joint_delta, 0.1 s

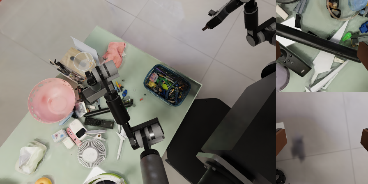R joints 122 -65 -85 -116 31 131 11, 407 -479 158, 28 1 -96, -2 -100 -2, 74. L joints -128 -117 105 -79 12 123 -5, 570 243 158, 0 0 -100, -29 -96 0, 74. Camera 268 311 1146, 18 -20 -96, -76 -66 0

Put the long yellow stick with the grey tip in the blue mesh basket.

L458504570609407437442500
